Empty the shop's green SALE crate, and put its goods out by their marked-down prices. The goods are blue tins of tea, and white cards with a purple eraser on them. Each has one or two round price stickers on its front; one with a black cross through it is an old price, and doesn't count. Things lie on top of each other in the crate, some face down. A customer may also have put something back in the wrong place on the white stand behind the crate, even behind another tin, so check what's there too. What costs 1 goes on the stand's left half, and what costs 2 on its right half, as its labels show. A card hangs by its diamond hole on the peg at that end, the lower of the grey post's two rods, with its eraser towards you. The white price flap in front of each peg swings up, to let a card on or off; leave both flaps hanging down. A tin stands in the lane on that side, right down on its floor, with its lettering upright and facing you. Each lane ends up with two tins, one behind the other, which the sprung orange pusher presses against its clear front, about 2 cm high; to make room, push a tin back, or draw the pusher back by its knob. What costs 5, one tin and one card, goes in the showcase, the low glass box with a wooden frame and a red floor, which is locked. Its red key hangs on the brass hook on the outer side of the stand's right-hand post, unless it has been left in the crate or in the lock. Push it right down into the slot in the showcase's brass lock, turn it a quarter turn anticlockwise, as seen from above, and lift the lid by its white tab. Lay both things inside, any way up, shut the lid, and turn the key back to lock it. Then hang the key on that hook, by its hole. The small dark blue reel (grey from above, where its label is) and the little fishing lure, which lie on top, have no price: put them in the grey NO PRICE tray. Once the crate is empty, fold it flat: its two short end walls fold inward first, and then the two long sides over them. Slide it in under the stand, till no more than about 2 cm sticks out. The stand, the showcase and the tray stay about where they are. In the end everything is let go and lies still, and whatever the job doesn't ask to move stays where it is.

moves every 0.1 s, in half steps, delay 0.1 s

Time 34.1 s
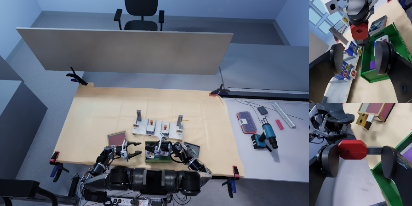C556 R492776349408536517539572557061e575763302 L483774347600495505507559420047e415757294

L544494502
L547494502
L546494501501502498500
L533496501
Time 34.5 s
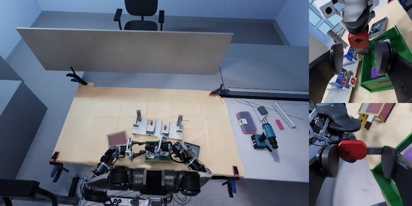C556 R492776349408536517539572557061e575763302 L490773348600496505507560420047e418760295

L520496501
L509500502
L503500500
hold
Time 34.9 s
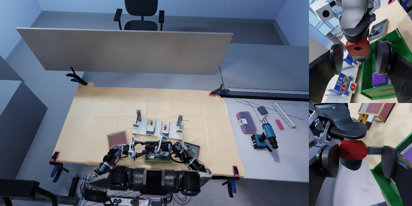C556 R492776349408536517539572557061e575763302 L494773348600495504506560420047e420761295

hold
hold
L500500500500500503473
L500500500500500503473
L500498500500500500486
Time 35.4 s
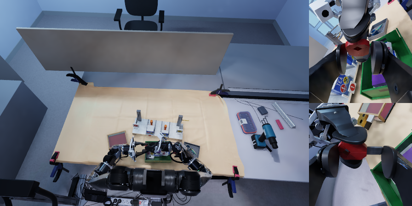C556 R492776349408536517539572557061e575763302 L494773348600495504506560420032e420761295

L500498500500500500492
L500500500500500500492
L500500500500500500492
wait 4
R500500500500500500515
R500500500500500500515
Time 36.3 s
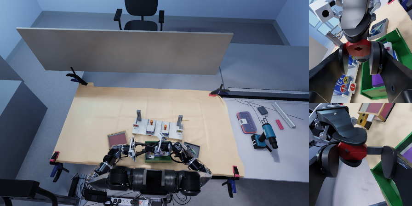C556 R492776348408536517539572557063e575763302 L494773348600496504506560420029e420761295

R500500500500500500511
hold
hold
hold
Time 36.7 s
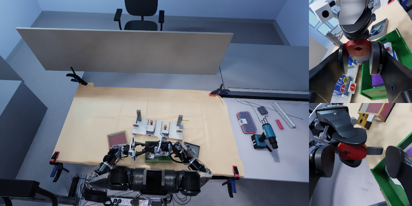C556 R492776348408536517539572557075e576763302 L494773348600496504506560420029e420761295

hold
R514494496 L497500500
R528490494 L494502501
R557484492502502497500 L490504503
R583480489505502494500e545480457 L485506503497496500490
R604490491518506481500e555470441 L473508504491482498490
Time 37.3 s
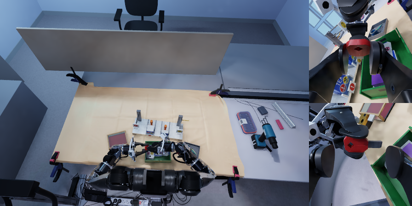C556 R499773347408536518539571559075e580760299 L494774348600496504506560420029e420761294

R615502494527512473500 L465508505488470496490
R630510491535514466500 L449514500476452491490
R644512492538514462500 L433518500467438489490
R650514489536514457500 L427526493463432488490
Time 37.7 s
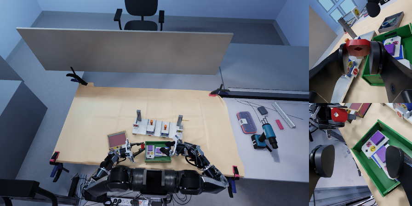C556 R522771347417545533554548569075e592751287 L485774351595492532531551420029e419760284

R650512489536514457500 L425528491462428487490
R635512485533512462500 L428526491461428484490
R625516482526512467500 L428524491462428483490e535484408
R588518483514508476500 L427522493464426484490e545490418
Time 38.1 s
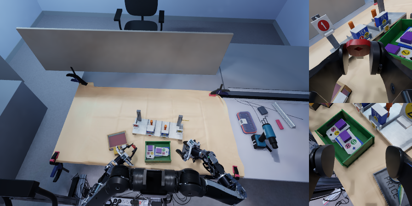C556 R549771348434550556568511572075e603734272 L469778353566499575573528437029e422757265

R557518484505504484500 L428522494464428484490
R523508490502502494500 L427518495465428483490
R511504496 L427516498467426484490
L432514499471428485490
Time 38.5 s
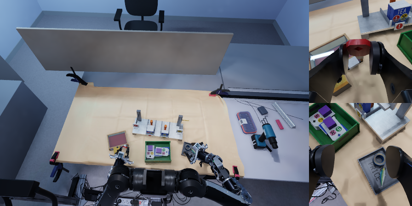C556 R559773346440553560571500570075e604728267 L453783353520517596597509478029e432757253

L436510500474432484490
Re507484508 L451506504482448488490
Re508482509 L465500508489462491490
L481510508494478495490
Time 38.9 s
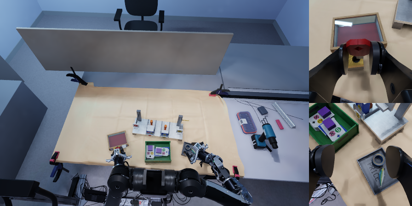C556 R559772346440552561571500570075e604727267 L442787352482537591598501519029e443763252

L494518508502492497490
L498516503
L500508500
hold
